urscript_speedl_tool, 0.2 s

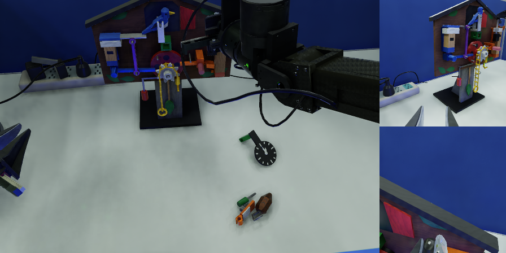R 44 323 557, -34 19 92, 94 -3 35, 9. L -284 430 383, 53 -14 84, 85 0 -53, 19. Camera 618, 0 73 68, 100 0 0

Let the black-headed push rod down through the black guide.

speedl(in_tool([-0.012, 0.000, 0.002, 0.01, 0.01, 0.01]), a=5) # right
rq_move(237) # right
speedl(in_tool([0.000, 0.000, 0.000, 0.00, 0.00, 0.00]), a=5) # left
rq_move(204) # left
